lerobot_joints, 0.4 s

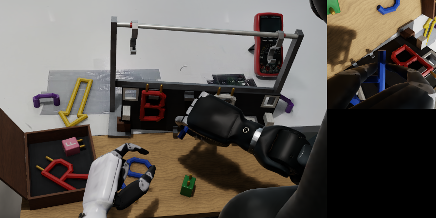R joints -38 -24 42 -20 -75 -3 25, 426 16 114, 54 31 -79, 30 80 52, 11, tips -6 93 167, -6 131 175, -16 96 119, -34 97 119, -51 98 109. L joints 6 14 -11 -30 24 1 2, 336 103 134, 47 -87 -15, 81 36 47, 23, tips -14 95 169, -15 144 176, 1 103 122, 22 107 121, 38 110 118. Camera -115 202 719, 70 -17 -70, -14 -98 10
{"right_j1.pos": -37.5, "right_j2.pos": -24.4, "right_j3.pos": 41.7, "right_j4.pos": -19.6, "right_j5.pos": -75.5, "right_j6.pos": -3.4, "right_j7.pos": 25.1, "right_grip.pos": 11, "right_thumb_x.pos": -5.6, "right_thumb_y.pos": 93.4, "right_thumb_z.pos": 166.7, "right_index_x.pos": -5.7, "right_index_y.pos": 131.4, "right_index_z.pos": 175.0, "right_middle_x.pos": -16.3, "right_middle_y.pos": 96.5, "right_middle_z.pos": 119.1, "right_ring_x.pos": -33.9, "right_ring_y.pos": 97.2, "right_ring_z.pos": 118.7, "right_little_x.pos": -50.7, "right_little_y.pos": 97.6, "right_little_z.pos": 108.6, "left_j1.pos": 6.1, "left_j2.pos": 14.0, "left_j3.pos": -11.3, "left_j4.pos": -29.8, "left_j5.pos": 24.3, "left_j6.pos": 0.9, "left_j7.pos": 1.6, "left_grip.pos": 24, "left_thumb_x.pos": -13.6, "left_thumb_y.pos": 95.2, "left_thumb_z.pos": 169.4, "left_index_x.pos": -14.6, "left_index_y.pos": 144.0, "left_index_z.pos": 176.4, "left_middle_x.pos": 1.1, "left_middle_y.pos": 103.3, "left_middle_z.pos": 121.7, "left_ring_x.pos": 21.8, "left_ring_y.pos": 106.7, "left_ring_z.pos": 120.8, "left_little_x.pos": 37.6, "left_little_y.pos": 109.6, "left_little_z.pos": 117.6}

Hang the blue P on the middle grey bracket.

{"right_j1.pos": -41.8, "right_j2.pos": -22.7, "right_j3.pos": 53.8, "right_j4.pos": -15.9, "right_j5.pos": -104.4, "right_j6.pos": -6.3, "right_j7.pos": 27.3, "right_grip.pos": 0, "right_thumb_x.pos": -5.6, "right_thumb_y.pos": 93.2, "right_thumb_z.pos": 166.8, "right_index_x.pos": -5.7, "right_index_y.pos": 131.5, "right_index_z.pos": 175.0, "right_middle_x.pos": -16.3, "right_middle_y.pos": 96.5, "right_middle_z.pos": 119.1, "right_ring_x.pos": -33.9, "right_ring_y.pos": 97.2, "right_ring_z.pos": 118.7, "right_little_x.pos": -50.7, "right_little_y.pos": 97.6, "right_little_z.pos": 108.6, "left_j1.pos": 6.1, "left_j2.pos": 14.0, "left_j3.pos": -11.3, "left_j4.pos": -29.8, "left_j5.pos": 24.3, "left_j6.pos": 0.9, "left_j7.pos": 1.6, "left_grip.pos": 30, "left_thumb_x.pos": -13.6, "left_thumb_y.pos": 95.9, "left_thumb_z.pos": 169.2, "left_index_x.pos": -14.5, "left_index_y.pos": 143.3, "left_index_z.pos": 176.2, "left_middle_x.pos": 1.1, "left_middle_y.pos": 103.3, "left_middle_z.pos": 121.7, "left_ring_x.pos": 21.8, "left_ring_y.pos": 106.7, "left_ring_z.pos": 120.8, "left_little_x.pos": 37.6, "left_little_y.pos": 109.6, "left_little_z.pos": 117.6}
